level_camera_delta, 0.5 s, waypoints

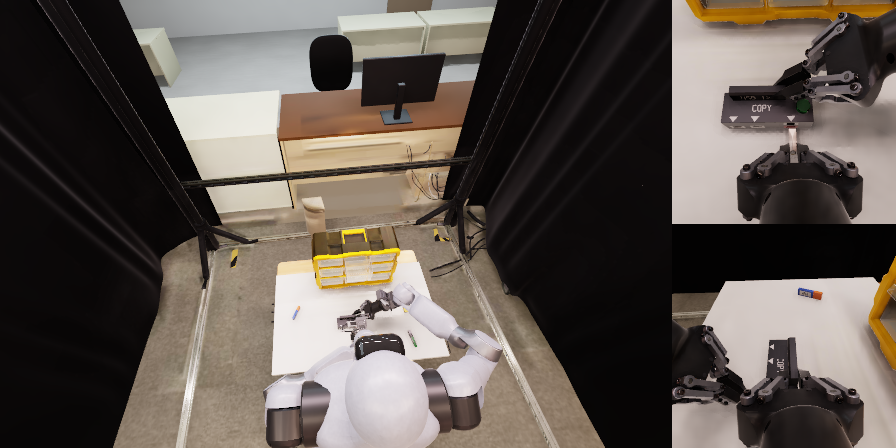R 41 1334 506, -76 64 -7, -8 1 100, 13. L 69 1366 437, -3 91 42, 100 -1 9, 10. Camera 1383, -2 78 63, 100 3 0

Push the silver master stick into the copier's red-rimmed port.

R500500500500500500487 L498499511501500501496
